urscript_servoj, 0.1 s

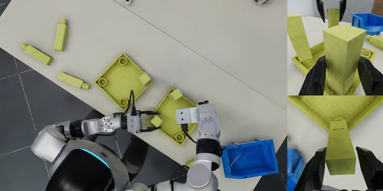R joints -112 -59 125 15 17 -12 59, 330 -203 106, 8 -13 -99, 76 65 -2, 43. L joints -2 14 -45 -19 -4 11 -5, 222 -89 81, 60 -80 -10, -80 -60 0, 42. Camera 228 -22 1043, 4 3 -100, 55 -83 0
servoj([-1.9467, -1.0234, 2.1882, 0.2594, 0.2978, -0.2165, 1.0277]) # right
rq_move(121) # right
servoj([-0.0365, 0.2530, -0.7783, -0.3308, -0.0710, 0.1875, -0.0871]) # left
rq_move(126) # left

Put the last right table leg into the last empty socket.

servoj([-2.0969, -1.0953, 2.1727, 0.2105, 0.3431, -0.2545, 1.1682]) # right
rq_move(93) # right
rq_move(255) # left
